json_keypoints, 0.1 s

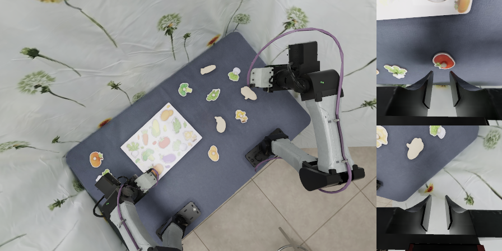R 211 -389 235, 40 -13 -91, 74 -54 40, 30. L 223 331 45, -1 -1 -100, -100 -3 1, 36. Camera 211 25 964, 9 -7 -99, -63 -78 0
{"right": {"points": [162.9, -373.2, 344.3, 192.2, -375.5, 225.3, 229.0, -402.4, 245.3]}, "left": {"points": [223.2, 331.6, 165.2, 194.7, 330.1, 45.3, 250.4, 331.8, 45.0]}}

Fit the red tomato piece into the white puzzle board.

{"right": {"points": [162.9, -373.3, 344.3, 192.0, -375.4, 225.2, 229.1, -402.6, 245.4]}, "left": {"points": [219.2, 333.3, 157.9, 190.0, 332.0, 38.3, 245.4, 334.3, 37.6]}}
